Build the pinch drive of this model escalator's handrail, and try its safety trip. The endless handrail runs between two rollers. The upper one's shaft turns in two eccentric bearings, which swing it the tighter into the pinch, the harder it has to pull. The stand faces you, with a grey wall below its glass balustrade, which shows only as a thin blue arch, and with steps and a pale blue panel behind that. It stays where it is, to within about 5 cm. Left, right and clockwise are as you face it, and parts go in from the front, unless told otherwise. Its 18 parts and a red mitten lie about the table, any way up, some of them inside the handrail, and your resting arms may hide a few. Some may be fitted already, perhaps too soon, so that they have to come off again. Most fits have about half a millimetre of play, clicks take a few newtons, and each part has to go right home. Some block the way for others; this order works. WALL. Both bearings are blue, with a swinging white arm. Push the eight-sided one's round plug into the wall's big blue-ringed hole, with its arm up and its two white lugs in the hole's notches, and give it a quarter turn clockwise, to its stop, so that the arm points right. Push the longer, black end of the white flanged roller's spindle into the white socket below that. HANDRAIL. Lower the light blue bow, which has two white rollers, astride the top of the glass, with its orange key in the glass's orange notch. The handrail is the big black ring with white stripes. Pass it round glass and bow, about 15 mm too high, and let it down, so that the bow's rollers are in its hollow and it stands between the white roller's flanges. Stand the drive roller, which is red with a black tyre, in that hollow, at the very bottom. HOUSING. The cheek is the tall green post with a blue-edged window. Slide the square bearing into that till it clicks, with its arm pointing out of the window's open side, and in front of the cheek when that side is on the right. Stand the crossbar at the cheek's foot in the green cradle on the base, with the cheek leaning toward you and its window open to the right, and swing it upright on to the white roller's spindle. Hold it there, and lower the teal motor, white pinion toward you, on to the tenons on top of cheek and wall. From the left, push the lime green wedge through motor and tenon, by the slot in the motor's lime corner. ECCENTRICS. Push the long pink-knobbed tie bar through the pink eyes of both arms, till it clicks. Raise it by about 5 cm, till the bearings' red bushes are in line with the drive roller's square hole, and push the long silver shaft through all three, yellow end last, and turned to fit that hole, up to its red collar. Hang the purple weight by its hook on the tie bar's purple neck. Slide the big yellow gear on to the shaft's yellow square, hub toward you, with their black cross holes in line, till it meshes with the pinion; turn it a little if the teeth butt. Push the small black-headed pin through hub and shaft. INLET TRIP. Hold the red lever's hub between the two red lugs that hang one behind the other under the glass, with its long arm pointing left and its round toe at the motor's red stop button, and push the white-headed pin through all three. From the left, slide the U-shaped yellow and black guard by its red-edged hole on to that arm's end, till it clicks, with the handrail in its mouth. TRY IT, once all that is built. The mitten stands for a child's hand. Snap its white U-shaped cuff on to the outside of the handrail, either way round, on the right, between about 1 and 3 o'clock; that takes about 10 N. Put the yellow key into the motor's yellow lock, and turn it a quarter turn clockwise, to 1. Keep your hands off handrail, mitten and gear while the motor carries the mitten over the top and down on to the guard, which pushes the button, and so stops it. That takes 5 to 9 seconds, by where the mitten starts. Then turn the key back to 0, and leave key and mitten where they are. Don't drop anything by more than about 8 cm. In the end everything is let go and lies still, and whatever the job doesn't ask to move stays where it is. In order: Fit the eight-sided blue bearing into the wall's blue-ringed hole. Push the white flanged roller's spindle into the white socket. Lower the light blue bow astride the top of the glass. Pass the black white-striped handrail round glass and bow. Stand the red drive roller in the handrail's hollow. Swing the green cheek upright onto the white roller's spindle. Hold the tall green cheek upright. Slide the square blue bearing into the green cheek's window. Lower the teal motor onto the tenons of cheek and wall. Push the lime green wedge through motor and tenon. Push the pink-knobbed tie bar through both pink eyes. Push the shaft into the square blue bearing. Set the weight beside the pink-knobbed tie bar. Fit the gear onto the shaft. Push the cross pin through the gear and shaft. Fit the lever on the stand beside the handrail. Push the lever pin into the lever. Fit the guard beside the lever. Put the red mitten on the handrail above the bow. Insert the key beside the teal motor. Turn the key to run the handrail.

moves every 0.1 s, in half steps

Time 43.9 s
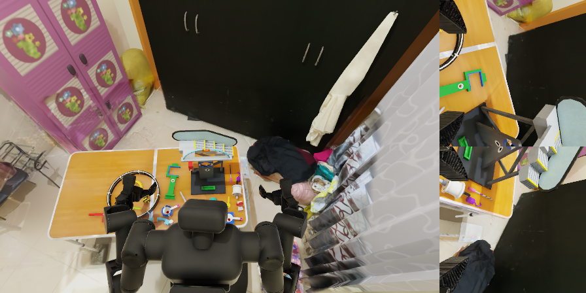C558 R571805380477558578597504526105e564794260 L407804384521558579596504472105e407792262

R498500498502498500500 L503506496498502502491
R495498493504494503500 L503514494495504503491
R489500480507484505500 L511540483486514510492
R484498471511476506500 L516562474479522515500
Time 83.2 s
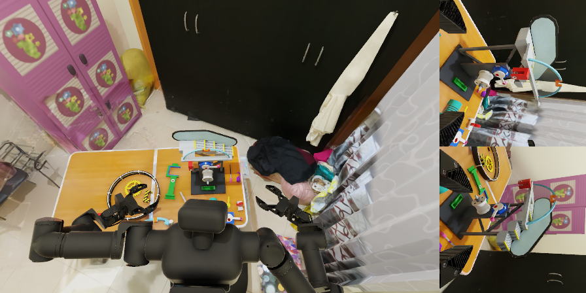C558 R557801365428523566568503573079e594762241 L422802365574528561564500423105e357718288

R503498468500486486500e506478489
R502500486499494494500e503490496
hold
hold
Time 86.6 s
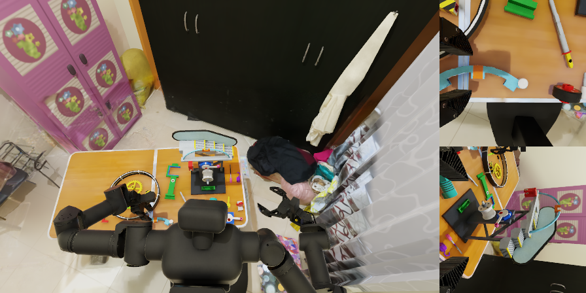C558 R557801362426527562564500576106e595760240 L403861350530595487509484402052e360744300

L498510502
L504502503
L500500502
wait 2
L506516499
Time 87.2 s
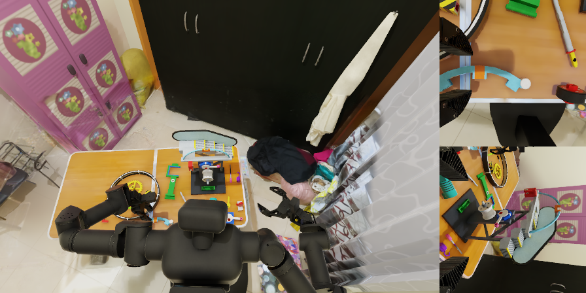C558 R557801362426527562564500576106e595760240 L403863351527595486509483402052e360746301

L510532498
L518552491
L520564487
L514542488
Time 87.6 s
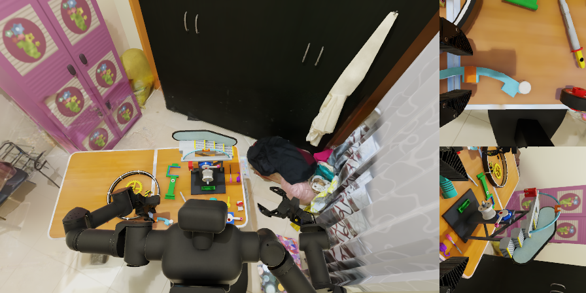C558 R557801362426527562564500576106e595760240 L406873350527595486508484402052e363752302

L510530489
L507534493
L512530490
L505520493
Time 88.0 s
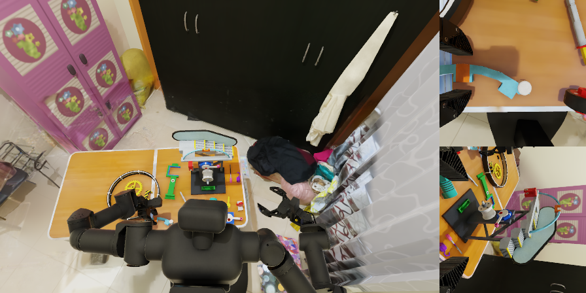C558 R557801362426527562564500576106e595760240 L408878349527595486509484402052e365756303

L502510498
L501504496
L500502498500500500460
L500502498500500500460
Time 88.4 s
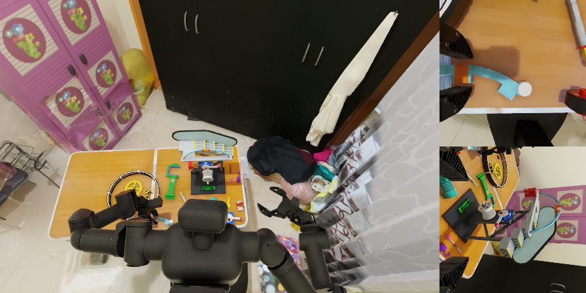C558 R557801362426527562564500576106e595760240 L408879349527595487509484402035e365757303

L501502496500500500460
L501502496500500500473
L501502496500500500473
L501502496500500500473
L498490498
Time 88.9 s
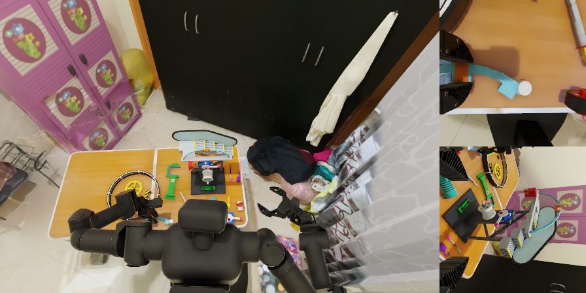C558 R557801362426527562564500576106e595760240 L408879349527595487509484402028e365756303

L498480498
L493452503
L491426509
L490428515
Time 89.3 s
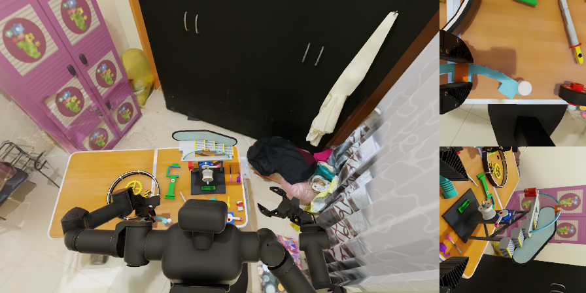C558 R557801362426527562564500576106e595760240 L406869348527595486509483402028e362750302

L494442513
L499470508
L499488508
L502496502
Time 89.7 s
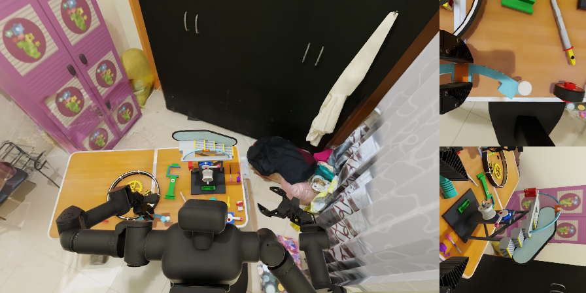C558 R557801362426527562564500576106e595760240 L405864349527595487509484402028e360746301

hold
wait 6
R494502499496500501460 L508496501
R488504498491498503460 L514492502500502498490
R464506495478494509460 L540476506505508497490
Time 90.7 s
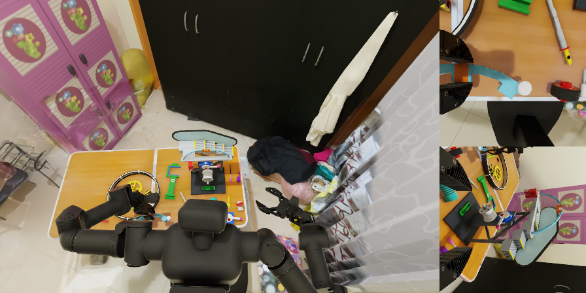C558 R555802362425529560564506577076e596759241 L408862350527595487507484402028e360745301

R445512491466492513460 L561462509509512495490
R425514486457488516462 L583448513511516494490
R418518483451486517472 L589442514513518494490
R410518482447484518485 L605436514514522490490
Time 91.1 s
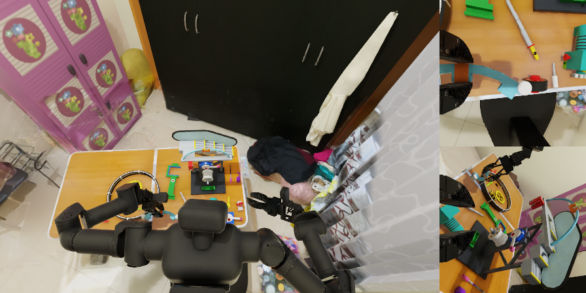C558 R540806359417536543555541573033e605756251 L424851352530595491495492400028e361745302

R405518483444484520495 L611432513514522490490
R409518484447484518500 L613430515516522490490
R415520487447484518500 L615428518516522490490
R423520488451486517500 L615428516516522490490e528552531
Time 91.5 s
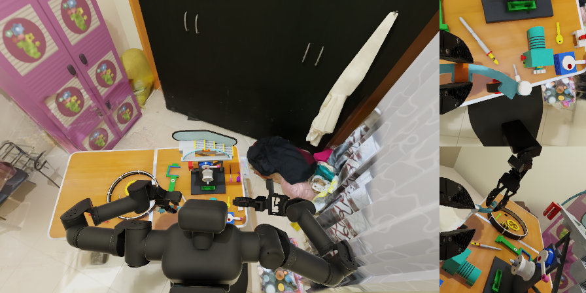C558 R523809355409536521541572556030e613756271 L443839354534594494482501402028e363749307

R429520491455486515500 L615428516516522490490e535558536
R425516490453486515500 L608436510514520490490
R420514494453488517500 L601438514514520490490
R425510499459490518500 L587446511511518492490
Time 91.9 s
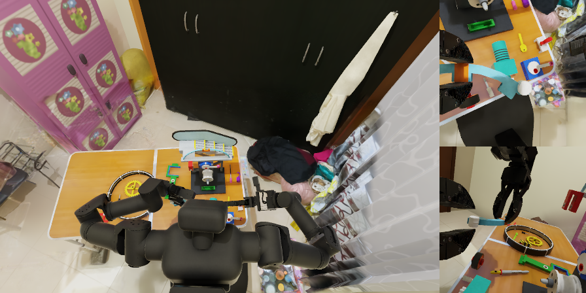C558 R506813351404527499526593526030e607769290 L467824357539592499466513407028e371760316

R434512498461490516500 L577452510511514494490
R456508499474494510500 L550470506507510497490
R473504502487496506500 L530484503502506498490
R490502502494498501500 L512494504
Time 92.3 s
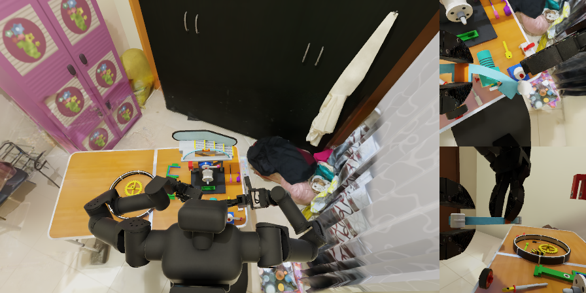C558 R498815351402520491519598511030e599776298 L476818358541591500461517409028e376763323

R496500501 L504498501
hold
hold
hold
R486504500
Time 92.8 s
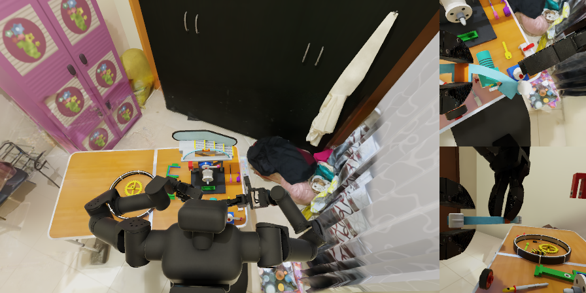C558 R497815351403520490519598510030e598777298 L476818358541591500461517409028e377763323

R474508500
R464508498
R464508498
R468506499
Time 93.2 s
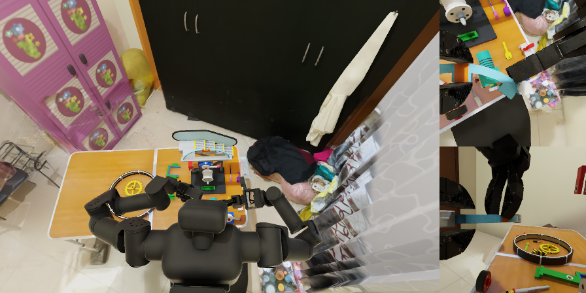C558 R491817350403520490519598510030e595780299 L476818358541591500461517409029e377763323

R476504500
R480502499
R484502500
R484502498
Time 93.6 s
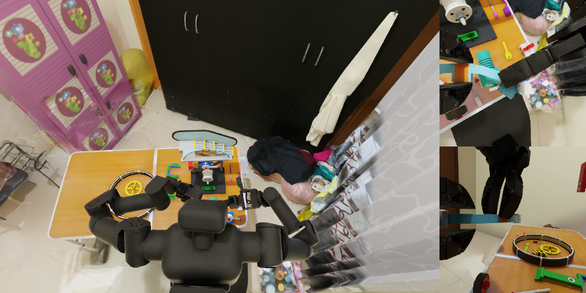C558 R487818350403520490519598510030e593782299 L476818358541591500461518409029e377763323

R486502500
R486502500
R492500501
R492500499
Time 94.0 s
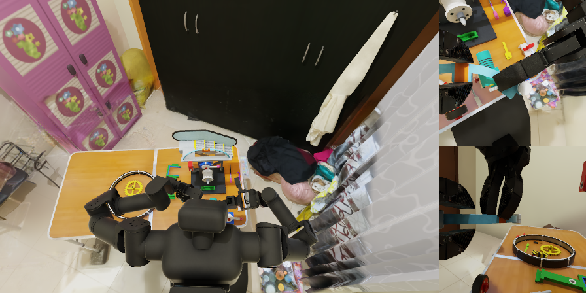C558 R485818350403520490519598510030e592783299 L476818358541591500461517409029e377763323

R490502500
R490500498
R496500499
hold
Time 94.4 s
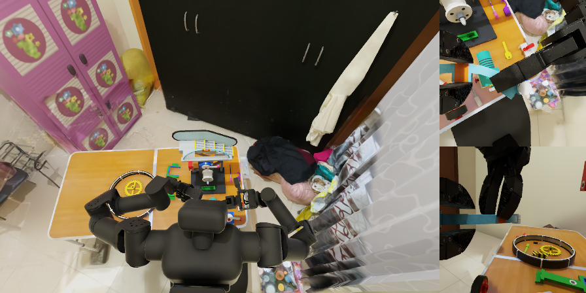C558 R484818350403520490519598510030e591783299 L476818358541591500461517409029e377763323

R498500500500500502470
R498500500500500502470
R500502500500500500480
R498498500500500500486
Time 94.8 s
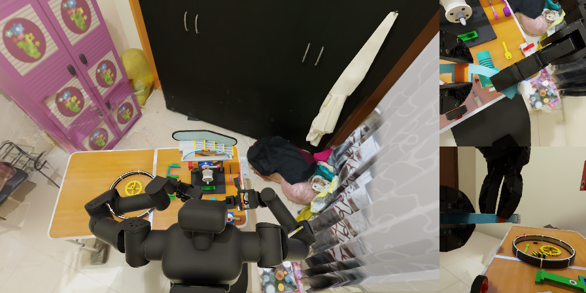C558 R484818350402520490519598510015e591783299 L476818358541591500461518409029e377763323

R498498500500500500486
R498498500500500502486
hold
hold
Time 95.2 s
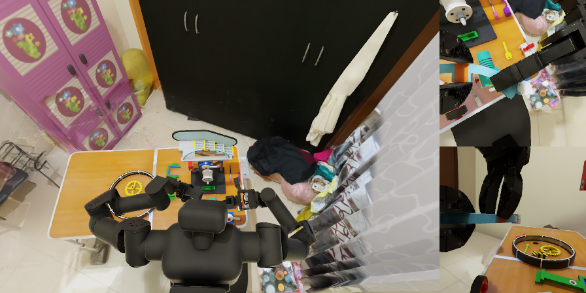C558 R484818350402520490519598510015e591783299 L476818359541591500461518409029e377763323

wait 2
L500500500500500500524
L500500502500500500524
L500500502500500500521
R504502501 L500500502500500500509
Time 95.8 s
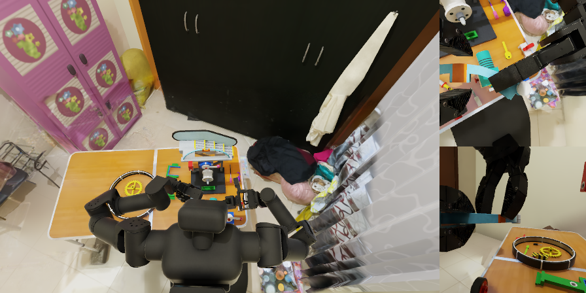C558 R484818350402519490518598510015e591784299 L476818358541591500461517410050e377763323

R504502501
R502502500
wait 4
L496492501
L494486501
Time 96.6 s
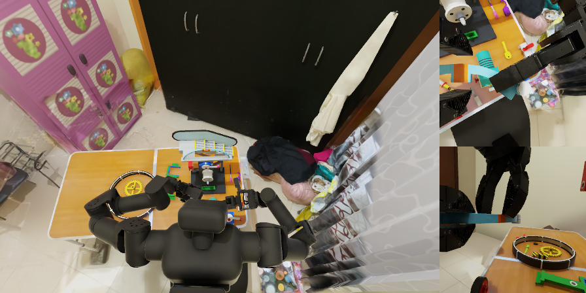C558 R484818350402519490518598510015e591783299 L476818358542591499461517409051e377763323

L484468502
L478452501
L473444504
L473446504502498498500
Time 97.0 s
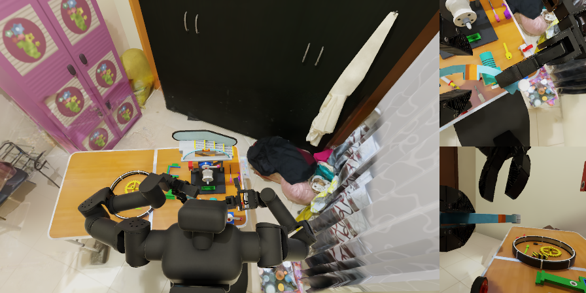C558 R484818350402519490518598510015e591783299 L472808358542591499461517409051e372758320

L465462507502488488540
L457480505501480480540
L445494504499474478540
L441498505498470473526
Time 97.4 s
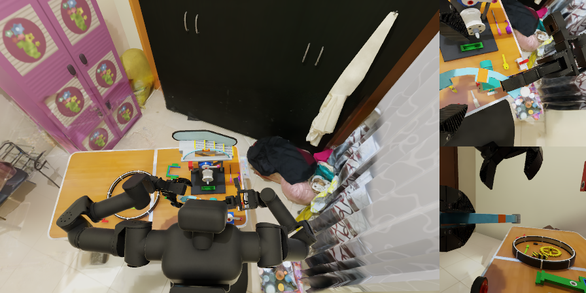C558 R484818350402519490518598510015e591783299 L464803360556582507479523405095e362745306

L434502506498468473514
L430506505496468473506
R501492506504498499490 L423510502494466471500
R502484510508498499490 L413514501493460469500e516386486
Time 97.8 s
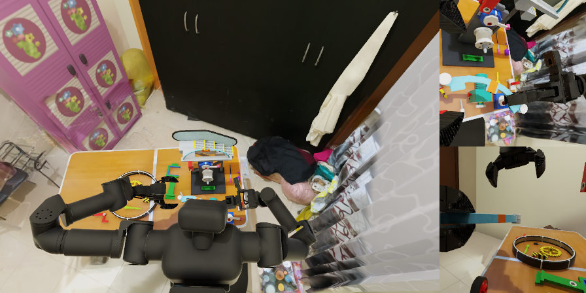C558 R484817350402520490518598512015e591783300 L452801363572566523508525403106e358712296

R508454529520494499490 L407514500492456462500e510442485
R510432542529492498490 L405514500492454458500
R513406561539490498490 L407514500494454459500
R514398565545486497490 L411512498494458461500
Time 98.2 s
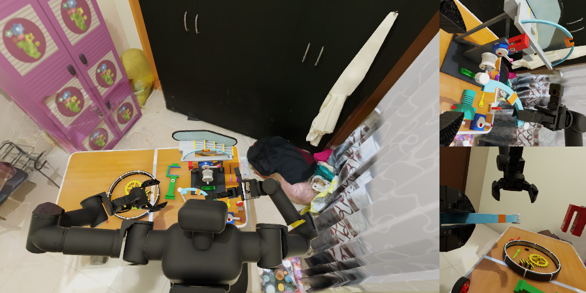C558 R486806357403523488519594529015e593780306 L436800364578545544541516410106e359708293

R516388577551484496490 L423512498493464465500
R518386584555484496490 L433512500495466469500
R519384590559482497490e512430581 L458510498497478481500
R517386590561482497490e512420577 L477510494497490491500
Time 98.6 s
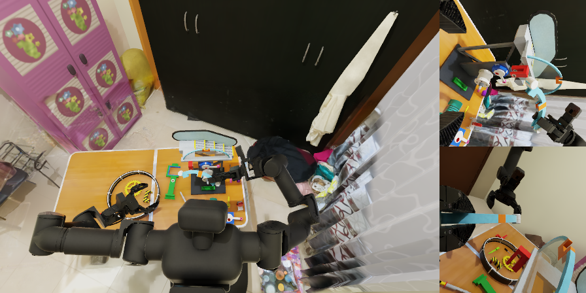C558 R490784374405530487515575565015e594770322 L424801365575529560562502422106e357716292

R521400590564482494490 L488504498499496496500
R519408588564480494490 L497506495
R517420588561480495490 L501502496
R517432586557482495490
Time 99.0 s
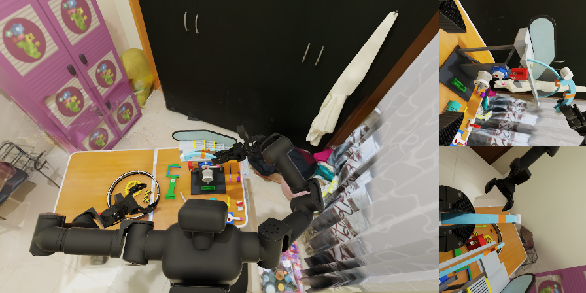C558 R494765393408539490505537593015e595755334 L422801365574528561564501423106e357717292

R517450575550486493490 L501502496
R514458569545486497490 L501502496
R509484550533490497490 L500502498
R505506535521494497490
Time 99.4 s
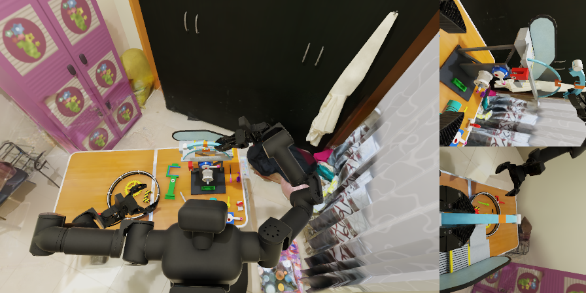C558 R498757407411545495496503600015e593749338 L422801365574528561564501423106e357717292

R502520514510496500490
R499524506
R500522502
R502514502
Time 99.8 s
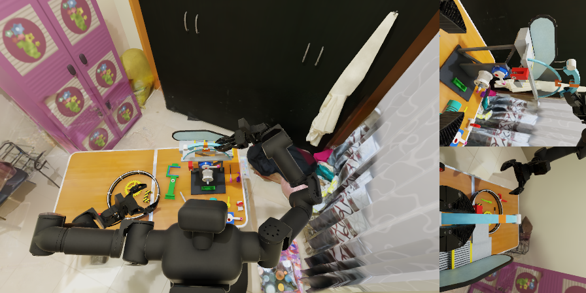C558 R498761408411544495495500600015e593751338 L422801365574528561564501423106e357717292

R500506502
R500504502
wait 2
R502506502499500494490
R502508502500500486490
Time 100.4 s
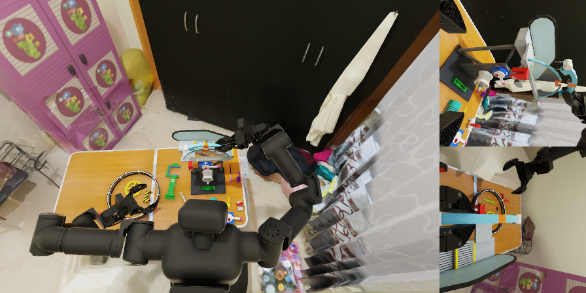C558 R498763409412548496495501600015e593751338 L422801365574528561564501423106e357717292

R500506500502500490490
R496504497
R498510500
R500506500
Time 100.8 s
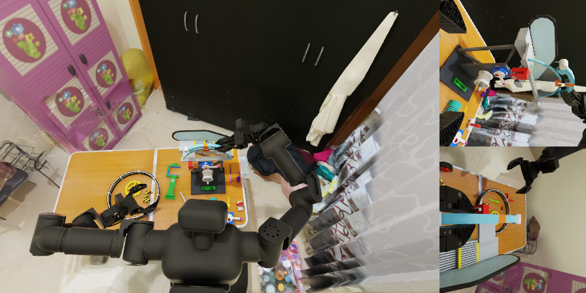C558 R498764409413550496495500600015e592750339 L422801365574528561564501423106e357717292

hold
hold
hold
R500504500500500498490
R500508500
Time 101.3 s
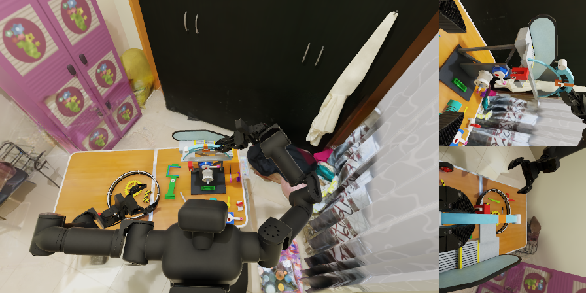C558 R498764409414551496495500600015e592750339 L422801365574528561564501423106e357717292

R500510500
R500510500
R500512500
R502512500
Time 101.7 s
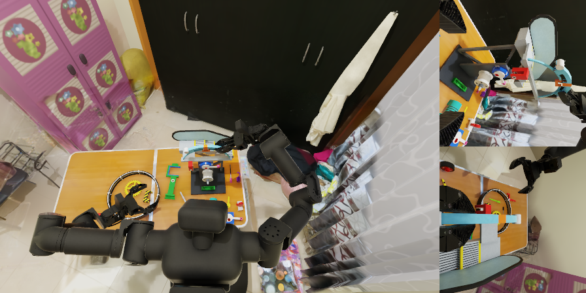C558 R498766409414550496495500600015e592750339 L422801365574528561564501423106e357717292

R502516500
R502514500
R502512500
R502510500
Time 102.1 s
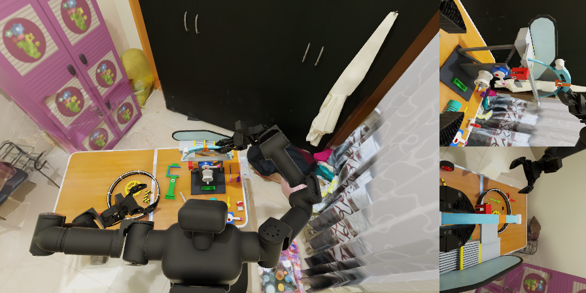C558 R498767409414550496495499600015e592751338 L422801365574528561564501423106e357717292

R504508501
R504508501
R502506500
R502504500
hold
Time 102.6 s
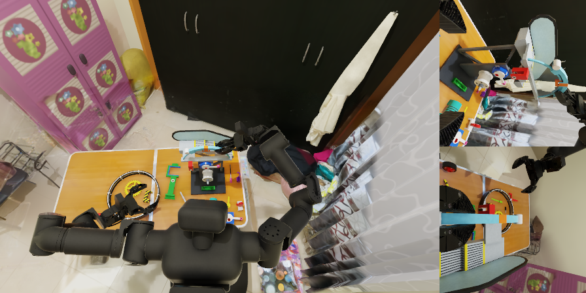C558 R498769409414551496495501600015e592751338 L422801365574528561564501423106e357717292

R498492500
R498492502
R498492500
R498494500
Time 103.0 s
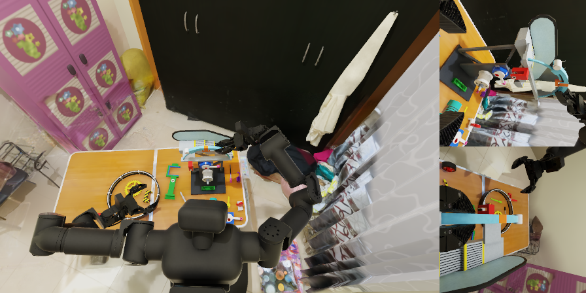C558 R498768409414551496495500600015e592751338 L422801365574528561564501423106e357717292

R498496500
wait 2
R498500500
R498502500
R500506500
R500510500
R500512500
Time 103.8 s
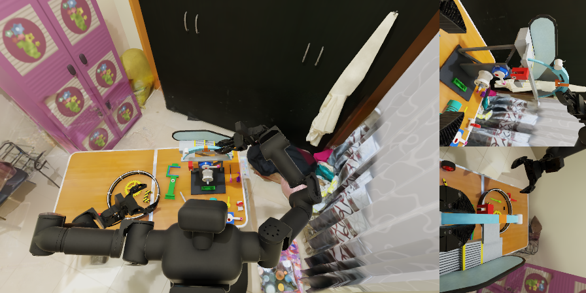C558 R498768409414550496495499600015e592751338 L422801365574528561564501423106e357717292

R502514500
R502516500
R502518500
R502516500
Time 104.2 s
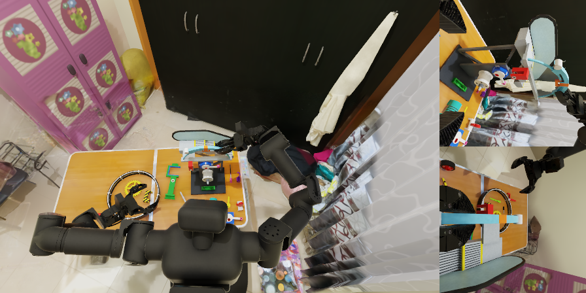C558 R498768409413550496495499600015e593752338 L422801365574528561564501423106e357717292

R502516500
R502516500
R502516500
R502516500
R502516500
R502516500
R502516500
R502516500
R502516500
R502516500
R502516500
R502516500
R502512500
R502510500497502495490
R502508500497502495490
R498500500501500496490
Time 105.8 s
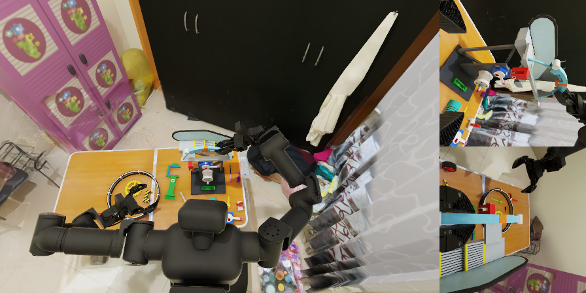C558 R498769409414551496495501600015e592751338 L422801365574528561564501423106e357717292

R498496500
R498494500501500496490
R498498500
R498504500
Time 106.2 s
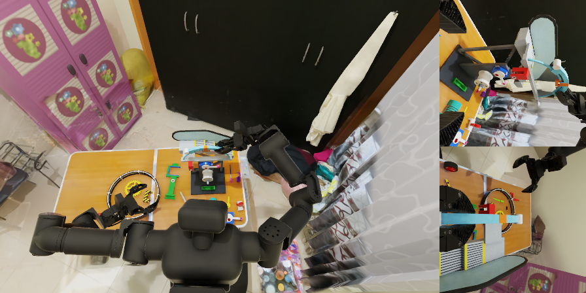C558 R498768409415553496495500600015e592750339 L422801365574528561564501423106e357717292

R500512500
R500516500
R500516500
R500520500
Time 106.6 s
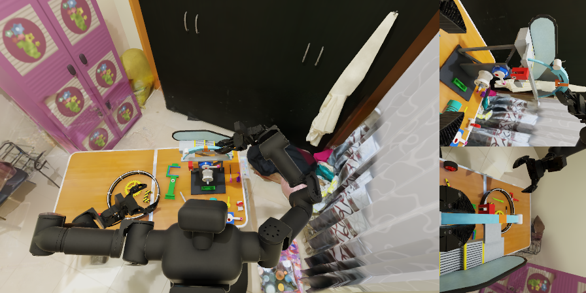C558 R498768409415552496495499600015e592750339 L422801365574528561564501423106e357717292

R500524500
R500522500
R500522500
R500520500
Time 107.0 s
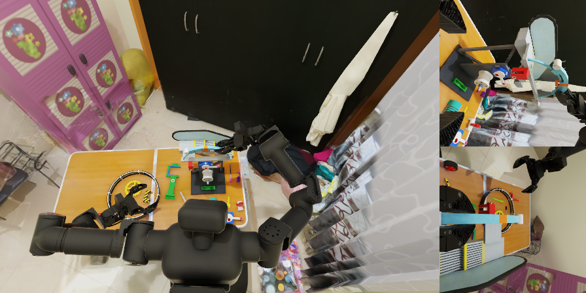C558 R498769409415552496495499600015e592751338 L422801365574528561564501423106e357717292

R500520500
R500520500
R500518500
R500518500
R500518500
R500518500
R500518500
R500518500
R500518500
R500518500
R500516500
R500514500
R500510500
R500506500499500496490
R500502500
R500494500
